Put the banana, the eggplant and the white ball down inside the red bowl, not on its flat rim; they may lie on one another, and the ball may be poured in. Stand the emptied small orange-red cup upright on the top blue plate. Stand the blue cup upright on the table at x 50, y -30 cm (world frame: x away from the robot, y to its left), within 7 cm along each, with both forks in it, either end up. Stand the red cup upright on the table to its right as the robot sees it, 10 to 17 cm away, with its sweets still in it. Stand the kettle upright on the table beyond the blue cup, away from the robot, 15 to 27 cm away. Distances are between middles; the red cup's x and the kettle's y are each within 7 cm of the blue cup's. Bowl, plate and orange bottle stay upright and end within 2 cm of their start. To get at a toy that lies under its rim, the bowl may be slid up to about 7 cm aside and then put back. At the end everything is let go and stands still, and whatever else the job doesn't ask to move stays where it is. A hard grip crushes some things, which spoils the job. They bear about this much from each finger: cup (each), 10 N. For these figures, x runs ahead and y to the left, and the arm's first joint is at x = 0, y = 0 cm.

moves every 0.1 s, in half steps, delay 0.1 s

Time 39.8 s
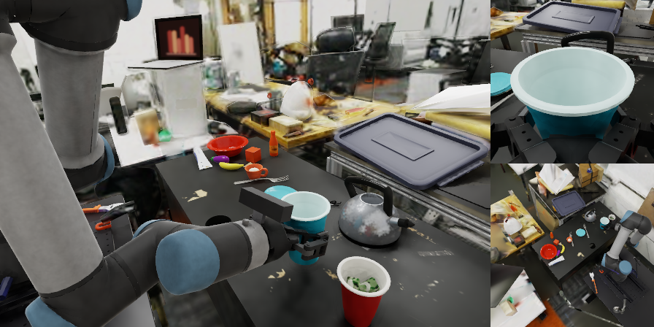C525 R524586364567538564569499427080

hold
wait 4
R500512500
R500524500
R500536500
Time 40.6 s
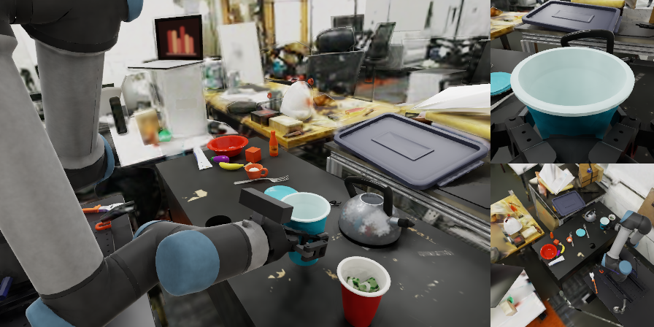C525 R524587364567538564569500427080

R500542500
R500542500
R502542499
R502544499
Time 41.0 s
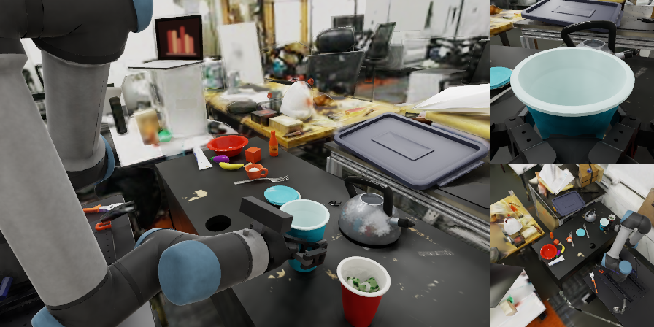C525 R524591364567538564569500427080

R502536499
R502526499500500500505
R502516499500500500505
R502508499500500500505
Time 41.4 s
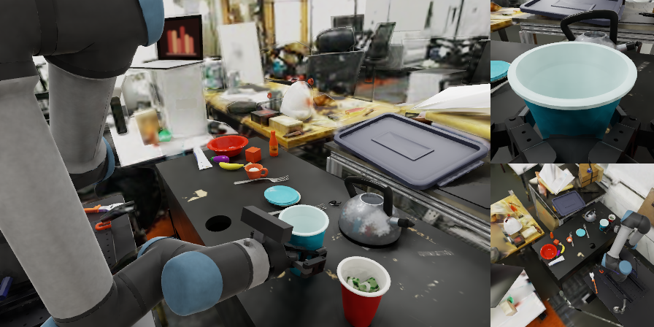C525 R524596364567538564569500427080

R502504499499500498505
R492492491
R482482480
R462462462
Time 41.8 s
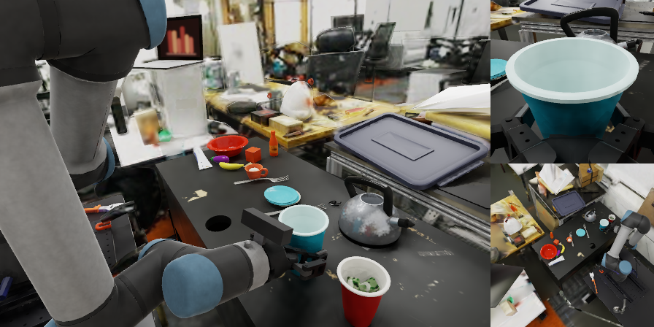C525 R524597364567538564569500427085

R446442446
R432428435
R427420429
R429406460498514508477
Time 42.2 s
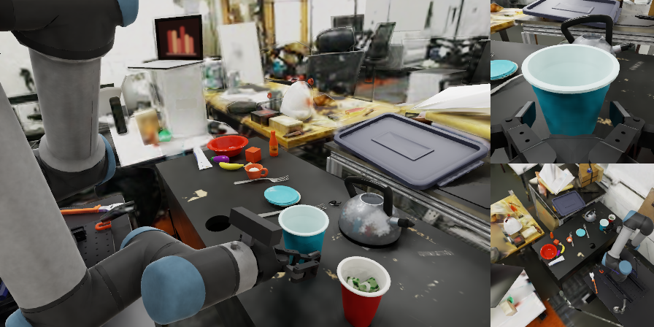C525 R517590357567538564569500427085

R435394491495528515477
R435390528491540521477
R435390551490550527490
R432392570486556529488
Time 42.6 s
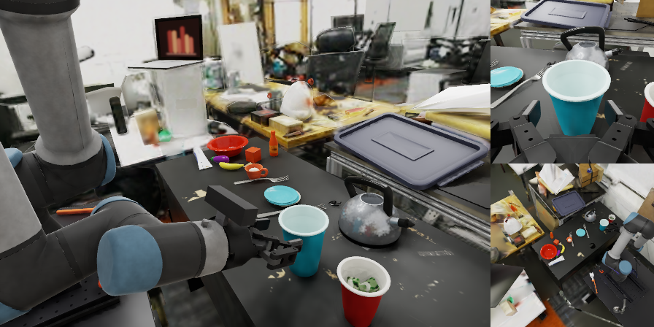C525 R509578356571544555560502420062

R428396579486558529500
R425400585486560529500
R423402586486560529500
R440426567489546520500
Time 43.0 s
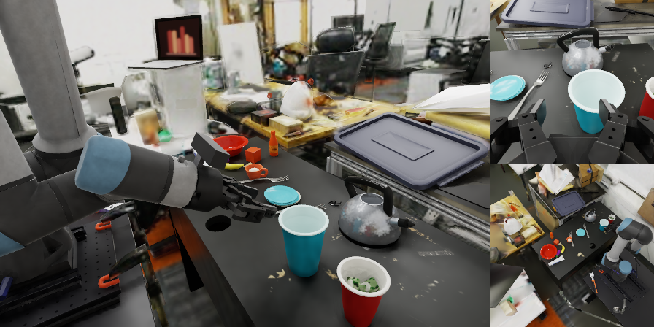C525 R501566366575557534539504408062

R457448546492532514500
R473470525495518507500
R485484513498508504500
R492494507
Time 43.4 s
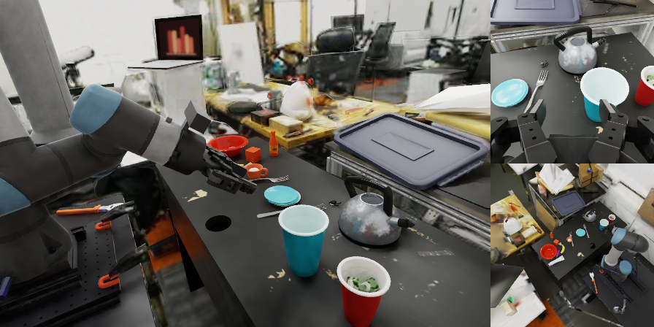C525 R496560371575562522526503404062

R496498505
R497500502
hold
hold
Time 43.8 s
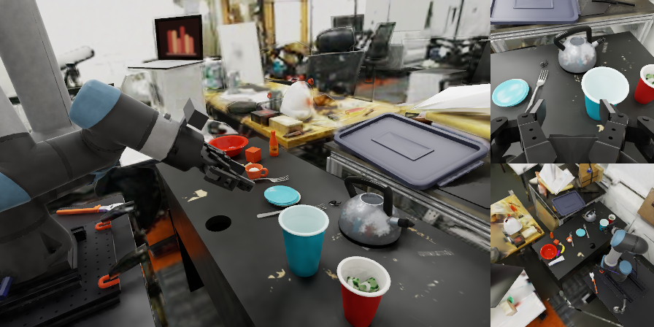C525 R496560372575563522526502403062

hold
hold
hold
R505508504501502502500
R516530521500504507500
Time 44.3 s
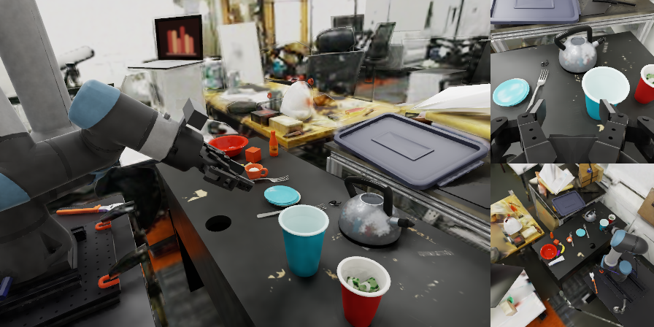C525 R496560372575563522526503404062

R531562546498508513500
R548596579497512518500
R556630613493518520500
R554656645492522518500
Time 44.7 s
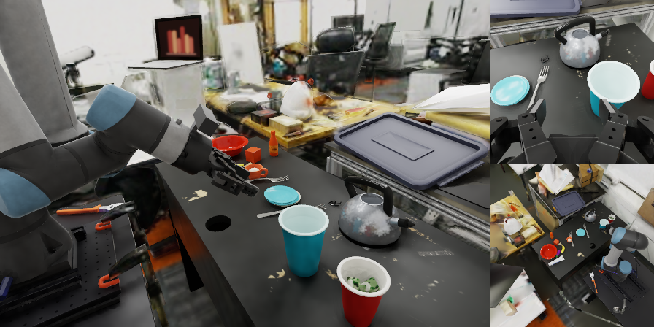C525 R498567377572567520523503403062

R541668668491526512500
R523666676491526505500
R505648664495524499500
R493616631497520495500
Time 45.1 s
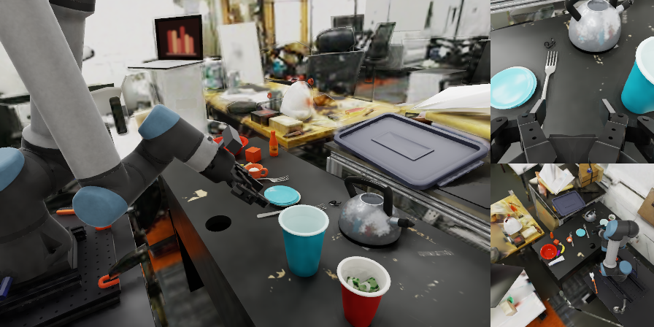C525 R504586395569572511514501401062

R491576588500514496500
R492544553500508496500
R495522528
R499510514
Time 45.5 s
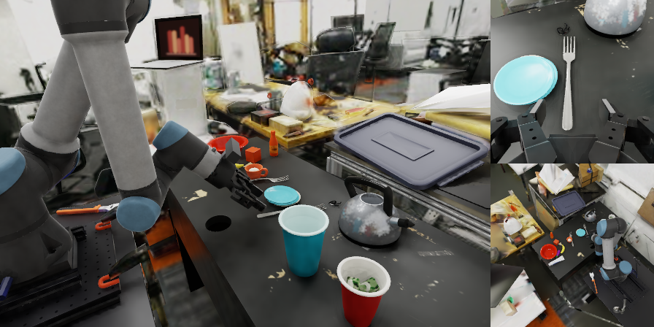C525 R503597408570571505507500400062

R501504506
R502502503
hold
hold
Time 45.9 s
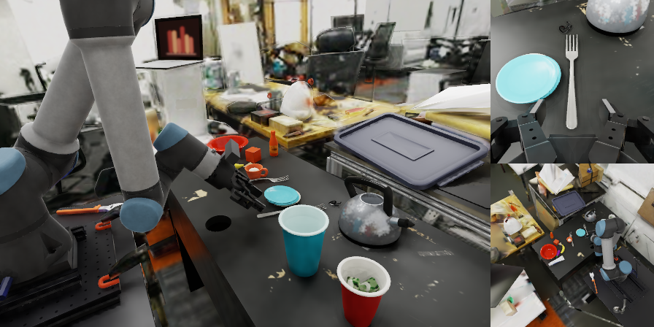C525 R503598409571571505507500400062

hold
hold
hold
R509506499500500500460
R518514499500500500460
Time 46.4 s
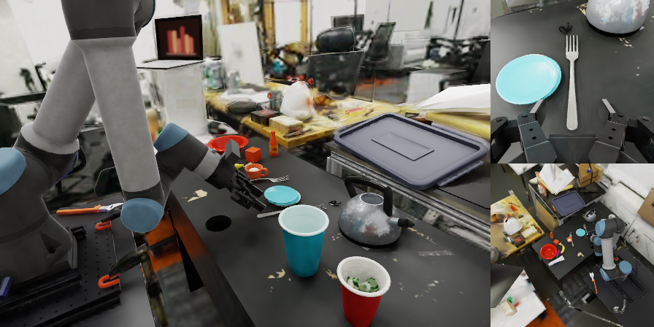C525 R503598409571570505507500400062

R528520500500500500460
R527520498
R527526498500500500471
R525532499499500503486
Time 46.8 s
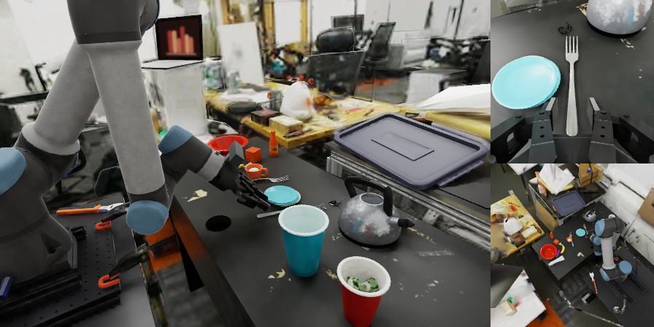C525 R506600409571570505507500400022

R523538500
R519534501
R513530499
R508524498
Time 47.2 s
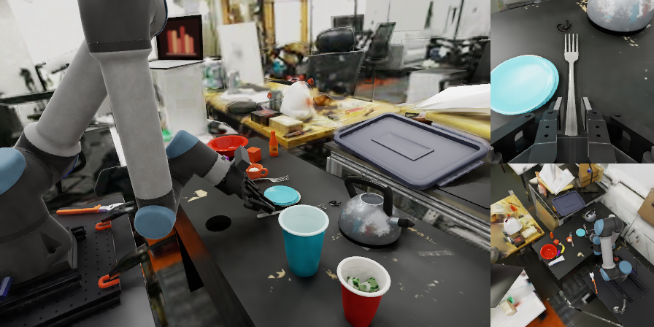C525 R508604409571571505507500400022

R508518493
R508510486
R510506481
R510504478
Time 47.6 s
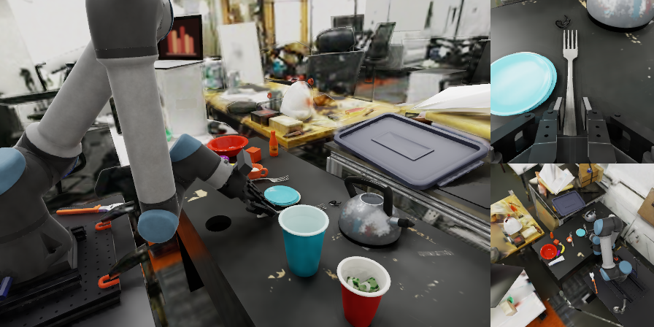C525 R510606408570571505507500400022

R520502482
R530502487
R538500494
R543502498
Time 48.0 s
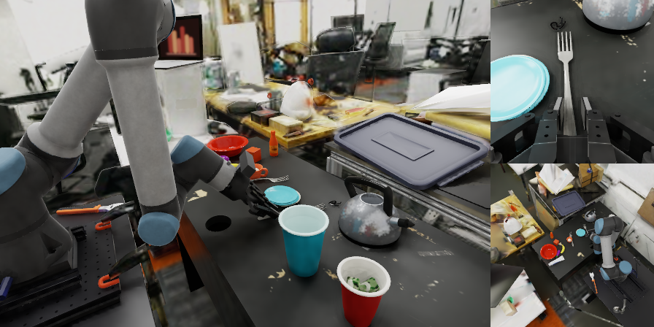C525 R512606406570571505507500400022

R539502500
R532500500
R523500500500500500478
R514502501500500500478
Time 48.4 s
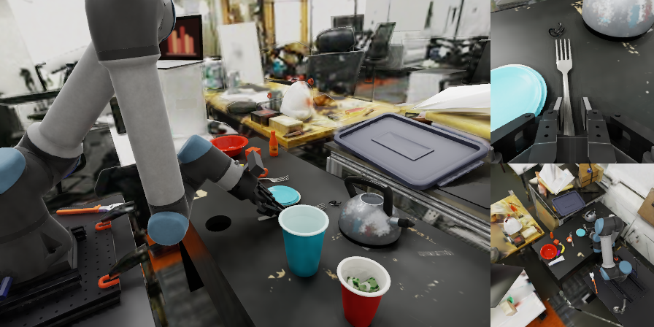C525 R517606406570571505507500400022

R509502499500500500478
R504502500
R502502499500500500488
R500502500500500500492
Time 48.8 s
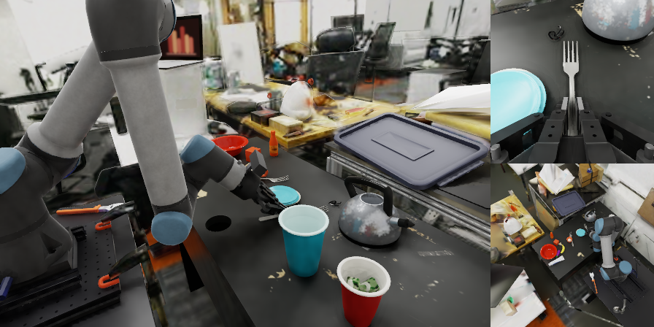C525 R518606406571571505507500400008

R499484498500500500492
R499466498500500500492
R498434497500500516492
R499406494499500531492
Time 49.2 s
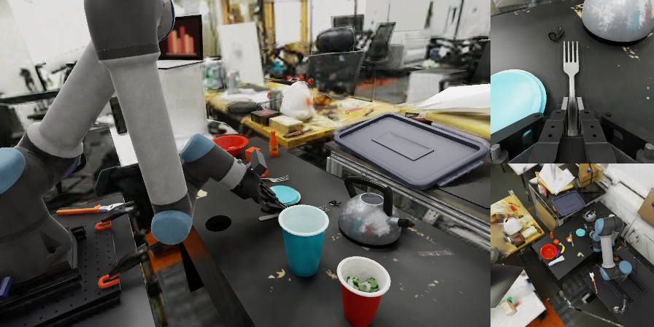C525 R518605406570571505507500400008

R496386486497500543492
R495374480496500553492
R494368469496500558492
R494364462496498560492
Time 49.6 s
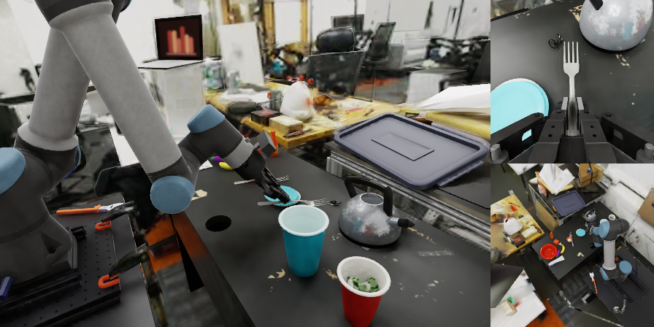C525 R518591404556583504506500400008

R494364450496498560492
R495364443496498560492
R495368436496500560492
R497370430496500560492
